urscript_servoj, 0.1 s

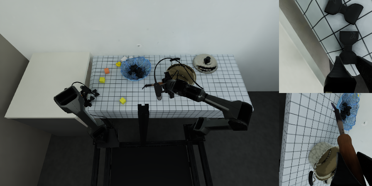R joints 57 71 -59 -30 57 -35, 228 -98 279, 57 16 -81, 78 21 59, 30. L joints 38 103 -41 -24 29 91, 240 438 22, 18 -11 -98, -53 -85 0, 33. Camera -197 43 1008, 46 1 -89, -3 -100 -2
servoj([1.0013, 1.2445, -1.0367, -0.5151, 0.9966, -0.6175]) # right
rq_move(179) # right
servoj([0.6700, 1.8041, -0.7199, -0.4228, 0.5061, 1.5940]) # left
rq_move(171) # left

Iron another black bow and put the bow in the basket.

rq_move(255) # right
servoj([0.5947, 1.6856, -0.7713, -0.3146, 0.6772, 1.3755]) # left
rq_move(255) # left
